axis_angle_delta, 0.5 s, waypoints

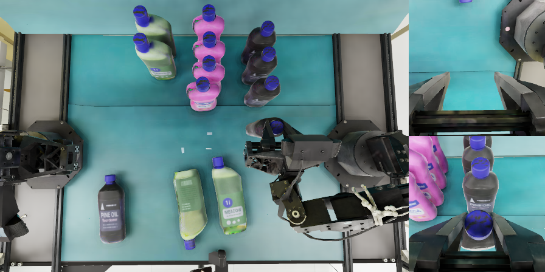R 65 -158 206, 85 0 -53, 0 -100 1, 27. L -4 294 242, 0 0 -100, 2 100 0, 55. Camera -2 3 701, 8 -1 -100, 0 -100 1

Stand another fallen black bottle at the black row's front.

right position: 0.1 0.3 0.3; rotation: -0.01 -0.98 -0.20 1.6; gripper: 0.0
left position: 0.0 0.0 0.0; rotation: 0.02 -0.54 -0.84 0.1; gripper: 5.5
